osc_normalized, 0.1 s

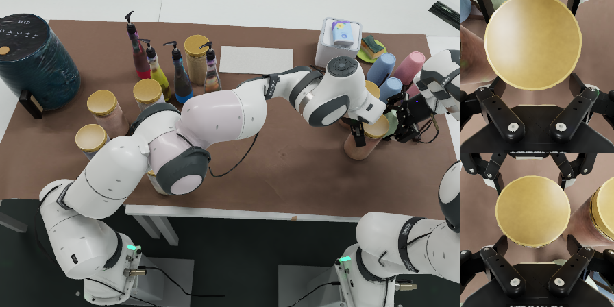R 384 -434 137, -2 51 -86, 100 6 1, 88. L 370 -363 126, 2 -41 -91, -100 -7 1, 87. Camera -196 18 1077, 44 2 -90, 5 -100 0

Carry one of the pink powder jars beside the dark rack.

[0.001, -0.002, 0.076, 0.000, 0.000, 0.000, -1.00, 0.001, 0.002, 0.075, 0.000, 0.000, 0.000, -1.00]
